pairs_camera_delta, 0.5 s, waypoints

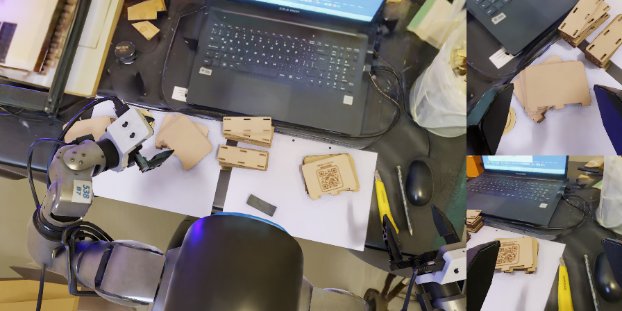R 300 102 606, -20 -89 40, 98 -17 10, 82. L -135 -34 654, 61 -29 74, 55 82 -13, 66. Camera 761, 1 -16 -99

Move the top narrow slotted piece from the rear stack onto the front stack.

L: position x=+31 y=-7 z=+9 rotation rx=-1.6 ry=-1.3 rz=+7.2 grip=-4
